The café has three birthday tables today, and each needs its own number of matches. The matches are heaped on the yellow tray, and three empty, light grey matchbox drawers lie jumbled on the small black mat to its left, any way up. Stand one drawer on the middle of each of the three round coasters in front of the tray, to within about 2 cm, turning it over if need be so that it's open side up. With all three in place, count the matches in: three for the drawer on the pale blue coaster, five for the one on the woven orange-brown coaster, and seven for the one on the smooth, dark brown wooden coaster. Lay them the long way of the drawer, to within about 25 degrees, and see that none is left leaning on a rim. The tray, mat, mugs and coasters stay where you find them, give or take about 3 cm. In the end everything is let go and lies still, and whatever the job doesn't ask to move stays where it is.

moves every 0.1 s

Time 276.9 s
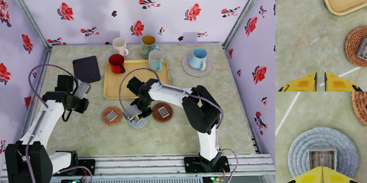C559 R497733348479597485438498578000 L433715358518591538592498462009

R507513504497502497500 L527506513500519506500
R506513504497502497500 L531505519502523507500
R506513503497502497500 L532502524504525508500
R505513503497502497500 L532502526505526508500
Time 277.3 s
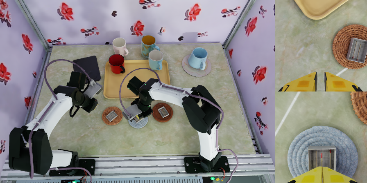C559 R497733348479597486438498579000 L442718360521593531583500444009

R505513503497502497514 L533503526505527509500
R505512502497502497509 L533504525505527509500
R503501504500502500506 L533504524505528509500
R499487505503501503500 L532505523504528508500
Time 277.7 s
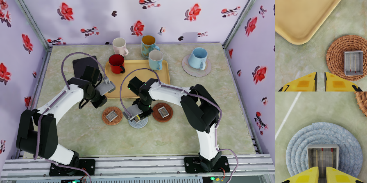C559 R498735349480597484439500579009 L455720367523594526562507422009

R511478507504504504500 L531505522504526508500
R524472509504506504500 L529506519503525508500
R529470509504507504500 L523505514503521507500
R534472508503508503500 L520506511502519507500
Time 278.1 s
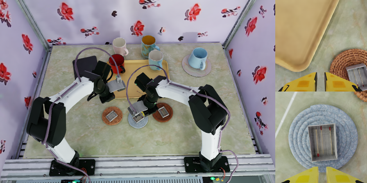C559 R505731352477597488445497583009 L464721373524594524542512410009

R537477503501507501500 L518507509501518507500
R543481500499508500500 L519508510500518507500
R535484498499506500500 L514508506499515507500
R535483497499505500500 L514508504498515507500
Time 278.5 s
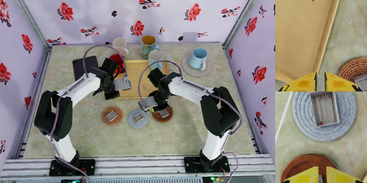C559 R516727355475596491453496588009 L469722377524594523529515406009

R537482497499505500500 L515508504498516507500
R543481497499507499500 L519509505498517508500
R536483496499506499500 L514510502498514507500
R536484495498505499500 L514510501498515508500
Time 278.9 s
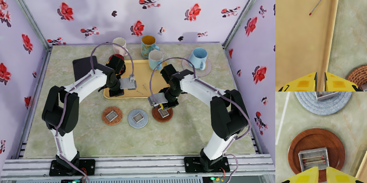C559 R528724358474596494462496592009 L476723380523595520514517403009

R538485494498505499500 L513511502497516508500
R544484495497507499500 L517511505498517508500
R536485493498505499500 L513511502497515507500
R534484493498504499500 L513511500497515508500
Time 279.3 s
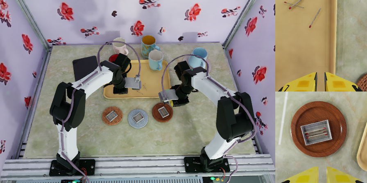C559 R540721361474596495470497595009 L481724383523596518500519402009

R536484492498505499500 L514512500497516508500
R542482494497506499500 L517513502497517509500
R534483494498505499500 L512513499497515508500
R532482494498504499500 L512513499497515509509
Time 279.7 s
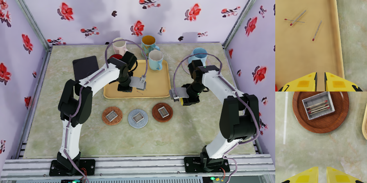C559 R552720361474596494479501598009 L487725386521596516485519403011

R533479497500504499500 L512513499496516509509
R538476500500506499500 L515514502497517509505
R533477500501505499500 L511515498496515509500
R517481497 L512516497496517510500
